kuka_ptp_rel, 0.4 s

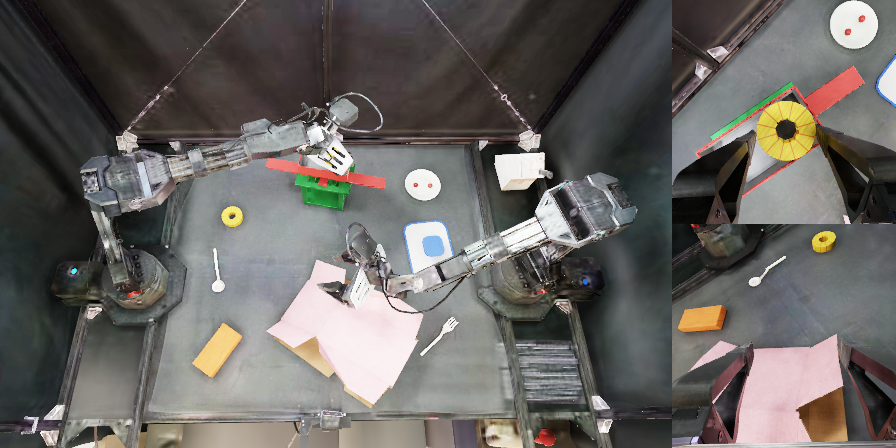R joints 15 1 36 -95 31 131, -17 3 147, 28 82 -49, 86 -45 -25, 73. L joints 23 17 -12 16 59 -31, 247 -13 198, 37 -33 -87, -68 -73 -1, 54. Camera -308 4 1033, 42 -2 -91, -2 -100 1

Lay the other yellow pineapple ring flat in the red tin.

L: PTP_REL {A1 -0.06, A2 0.17, A3 -0.30, A4 0.07, A5 0.43, A6 0.09}
L: GRIP(70.4)
